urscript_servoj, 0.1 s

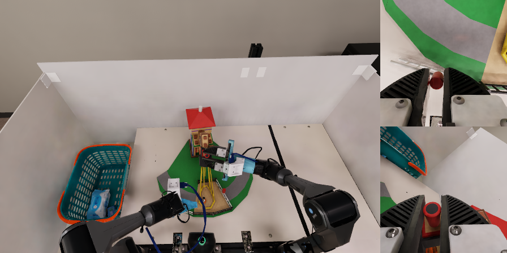R joints 14 94 -44 -67 -60 -9, 327 10 209, 35 93 -12, 63 -14 76, 18. L joints -56 76 -38 17 50 -67, 173 134 56, 26 1 -97, 3 -100 0, 15. Camera -80 70 905, 63 0 -78, -2 -100 -1
servoj([0.2508, 1.6453, -0.7727, -1.1706, -1.0499, -0.1592]) # right
rq_move(204) # right
servoj([-0.9704, 1.3292, -0.6625, 0.2948, 0.8744, -1.1654]) # left
rq_move(214) # left

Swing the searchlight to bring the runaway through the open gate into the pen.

servoj([0.2814, 1.6127, -0.7922, -1.1511, -0.9839, 0.0502]) # right
rq_move(211) # right
servoj([-0.9684, 1.3282, -0.6646, 0.2950, 0.8667, -1.1629]) # left
rq_move(221) # left
